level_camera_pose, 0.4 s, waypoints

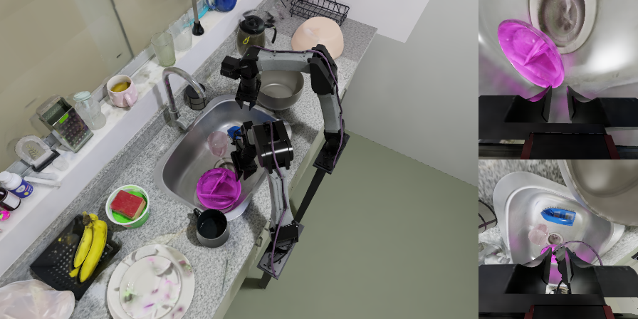R 30 962 823, 3 97 25, 97 4 -26, 30. L 8 1150 593, -35 93 -8, 88 36 31, 32. Camera 1223, 0 86 51, 100 0 0
R508740456503597525597504474030 L502787398465593492588536531032

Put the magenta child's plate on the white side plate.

L499800397466594493588535531033
